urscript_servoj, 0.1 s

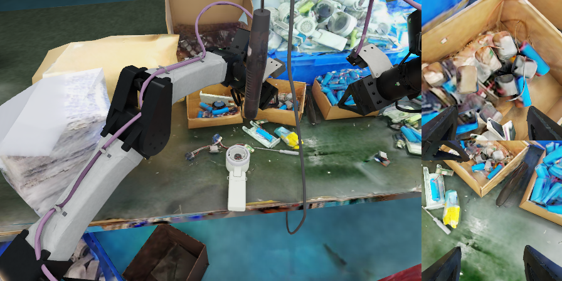R joints 1 96 69 -32 -20 -28, 413 -246 164, 49 36 -79, 58 -82 -1, 52. L joints -31 161 145 -34 19 13, 548 -81 50, 35 -59 -72, -80 -59 10, 57. Camera -81 4 569, 66 10 -75, 9 -99 -4
servoj([0.0092, 1.6710, 1.2127, -0.5573, -0.3561, -0.4950]) # right
rq_move(107) # right
servoj([-0.5392, 2.8031, 2.5233, -0.5928, 0.3381, 0.2334]) # left
rq_move(94) # left

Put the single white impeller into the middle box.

servoj([0.0092, 1.6710, 1.2127, -0.5573, -0.3561, -0.4961]) # right
rq_move(108) # right
servoj([-0.5365, 2.7229, 2.5269, -0.6798, 0.3366, 0.2338]) # left
rq_move(93) # left
